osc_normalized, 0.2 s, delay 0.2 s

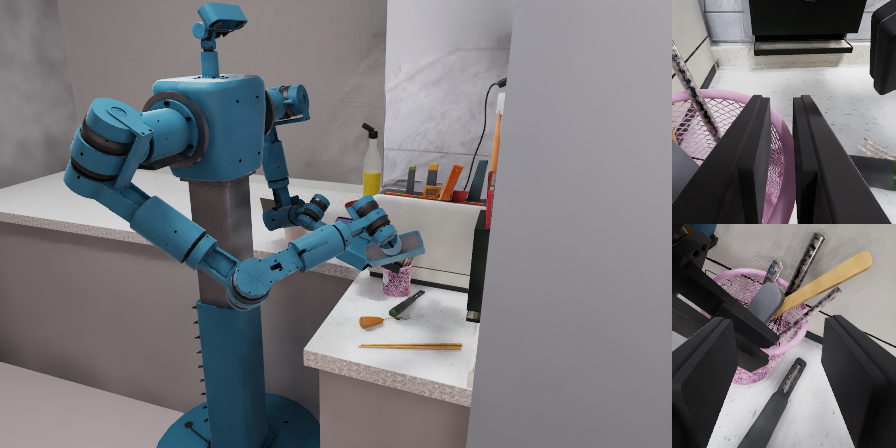R 482 95 141, -6 85 -53, 91 26 32, 38. L 469 121 96, 95 -10 -29, -10 -99 1, 9. Camera 746 -1150 695, -32 88 -34, 94 34 0

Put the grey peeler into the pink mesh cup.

[0.028, -0.053, -0.013, -0.111, -0.374, 0.331, -0.07, 0.000, 0.000, 0.000, 0.000, 0.000, 0.000, 0.83]
